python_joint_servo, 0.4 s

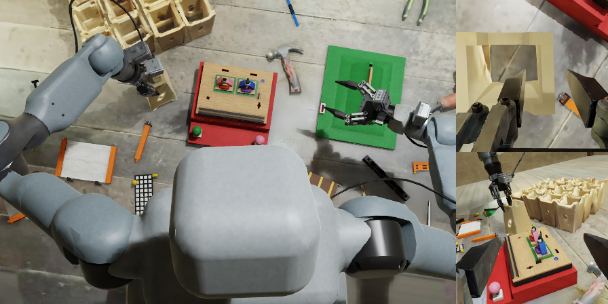R joints -77 38 21 75 48 23 -68, 369 -270 296, 43 88 -19, 89 -45 -9, 80. L joints 15 -41 47 -77 -20 36 47, 451 220 146, 1 -28 -96, -93 -36 9, 39. Camera 13 18 1544, 17 -1 -99, -3 -100 0
right.servo_j([-1.346, 0.663, 0.362, 1.301, 0.829, 0.401, -1.189])
right.gripper.move(0.080)
left.servo_j([0.267, -0.719, 0.819, -1.340, -0.356, 0.624, 0.828])
left.gripper.move(0.039)

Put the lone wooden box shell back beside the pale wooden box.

left.servo_j([0.261, -0.724, 0.827, -1.333, -0.356, 0.618, 0.829])
left.gripper.move(0.000)
